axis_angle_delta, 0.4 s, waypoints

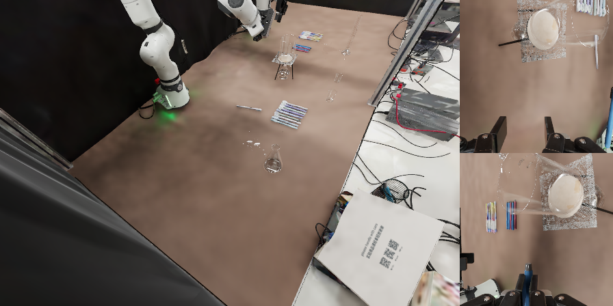R 320 -56 275, 2 72 -70, 1 -70 -72, 8. L 307 136 278, 0 -55 -84, 3 -84 55, 44. Camera 886 -1148 840, -38 45 -81, 82 56 -8

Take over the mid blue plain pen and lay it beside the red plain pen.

right position: -0.3 4.0 3.2; rotation: 0.83 0.31 0.45 3.5; gripper: 0.0
left position: -2.8 -9.8 6.1; rotation: -0.99 -0.11 -0.02 15.3; gripper: 4.4
